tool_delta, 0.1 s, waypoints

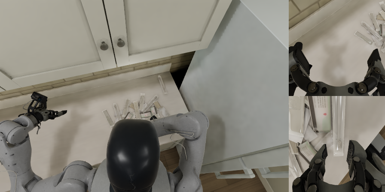R 50 1069 267, 21 96 20, 66 1 -75, 43. L -478 811 354, 32 58 75, 92 -2 -39, 121. Camera 1120, 2 88 47, 100 -2 0

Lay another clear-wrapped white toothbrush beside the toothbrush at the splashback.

R500501510501502498501
